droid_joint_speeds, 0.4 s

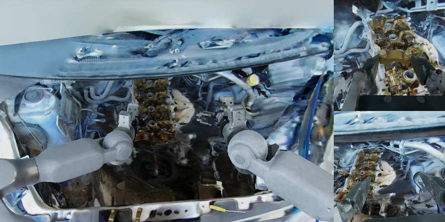R joints -80 -28 65 123 142 -22 43, 546 -219 1116, 81 12 -58, 14 -99 -1, 88. L joints 131 58 -90 -105 -126 2 -46, 645 44 938, 78 -20 -59, -25 -97 0, 54. Camera 49 -42 1960, 50 -2 -87, -7 -100 -1

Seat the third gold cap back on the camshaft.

[0.00, 0.00, 0.00, 0.00, 0.00, 0.00, 0.00, 0.00, 0.37, 0.54, -0.04, 1.00, -0.14, -0.05, -0.03, 0.59]
